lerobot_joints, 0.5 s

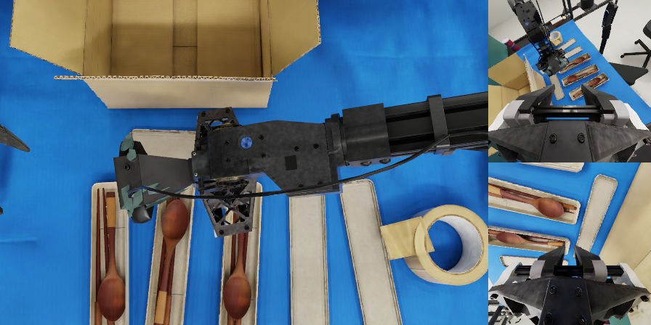R joints 5 32 -13 -4 68 -4, -26 29 72, 6 6 -100, 98 18 7, 17. L joints -15 -56 52 1 41 15, -62 229 264, -20 -77 -60, -88 40 -23, 60. Camera -135 12 681, 21 -2 -98, 1 -100 2
{"right_j1.pos": 4.9, "right_j2.pos": 32.0, "right_j3.pos": -12.9, "right_j4.pos": -3.9, "right_j5.pos": 68.2, "right_j6.pos": -4.4, "right_grip.pos": 27, "left_j1.pos": -15.2, "left_j2.pos": -55.6, "left_j3.pos": 51.9, "left_j4.pos": 1.0, "left_j5.pos": 40.6, "left_j6.pos": 15.4, "left_grip.pos": 99}

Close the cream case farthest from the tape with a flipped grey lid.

{"right_j1.pos": 3.1, "right_j2.pos": 36.8, "right_j3.pos": -19.0, "right_j4.pos": -5.1, "right_j5.pos": 68.9, "right_j6.pos": 5.8, "right_grip.pos": 27, "left_j1.pos": -10.2, "left_j2.pos": -58.6, "left_j3.pos": 52.9, "left_j4.pos": 0.6, "left_j5.pos": 32.5, "left_j6.pos": 6.4, "left_grip.pos": 100}
